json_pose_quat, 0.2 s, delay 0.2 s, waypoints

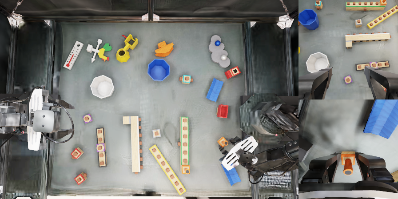R -109 -309 15, 13 11 -99, -62 78 0, 31. L -8 235 270, 0 -57 -82, -100 1 0, 55. Camera -8 10 864, 10 -1 -100, 1 -100 1
{"right": {"position": [-0.109, -0.309, 0.015], "rotation": [0.081, -0.329, 0.940, 0.029], "gripper": 0.031}, "left": {"position": [-0.008, 0.235, 0.270], "rotation": [0.212, 0.672, -0.677, 0.211], "gripper": 0.055}}

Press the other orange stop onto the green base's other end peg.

{"right": {"position": [-0.115, -0.304, 0.035], "rotation": [0.081, -0.325, 0.942, 0.026], "gripper": 0.017}, "left": {"position": [-0.008, 0.236, 0.270], "rotation": [0.209, 0.676, -0.674, 0.212]}}
